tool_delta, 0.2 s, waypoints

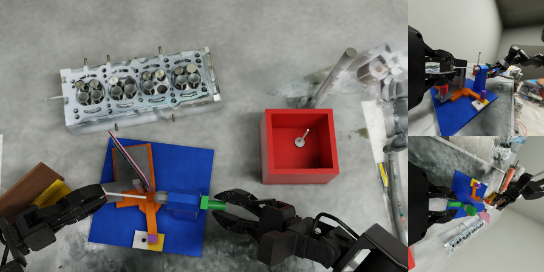R 35 898 149, -79 48 38, 13 -48 87, 29. L -212 851 161, 84 17 52, -4 97 -25, 22. Camera 993, 0 95 32, 100 0 0

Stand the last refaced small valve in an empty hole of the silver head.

R502501482501500499505 L500450505496504509478
